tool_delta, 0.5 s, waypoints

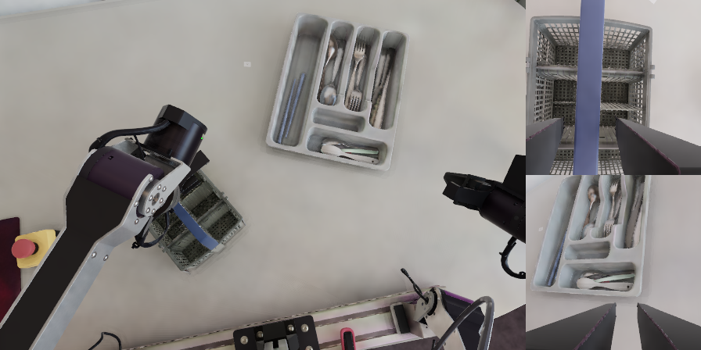R 318 544 143, -22 76 61, 93 35 -9, 16. L -160 543 118, -18 96 20, 75 1 66, 39. Camera 762, 0 96 26, 100 0 0

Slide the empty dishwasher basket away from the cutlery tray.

R500500500500500500501 L502499499499500500496
